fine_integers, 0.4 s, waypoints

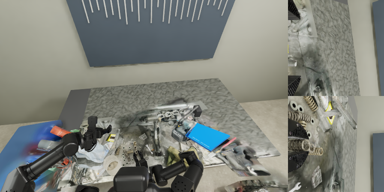R 367 -4 69, 90 33 -30, 34 -94 -1, 24. L 478 228 364, 81 -10 -58, -15 -99 -3, 105. Camera -83 -59 1214, 70 -3 -71, -6 -100 -2
36709,-430,6933,-23390,-3962,-17122,2429,47789,22798,36422,27505,-2303,14188,10518

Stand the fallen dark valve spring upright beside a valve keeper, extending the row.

36485,-664,5748,-23375,-4130,-17300,1382,47789,22798,36422,27505,-2303,14188,10520
